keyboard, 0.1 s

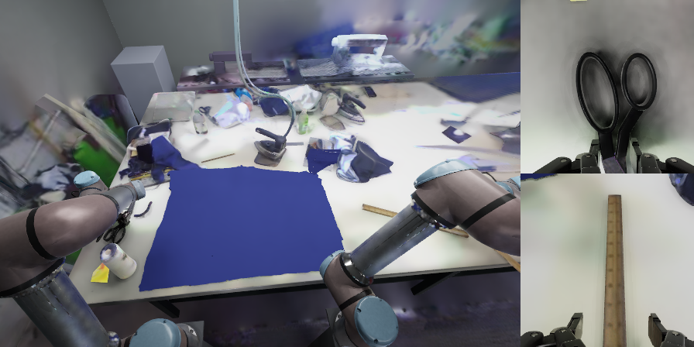R 752 897 547, -44 88 16, 35 0 94, 70. L -670 950 569, 1 100 0, -97 1 26, 34. Camera 969, -1 74 67, 100 2 0

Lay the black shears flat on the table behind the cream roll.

L> r6 z20
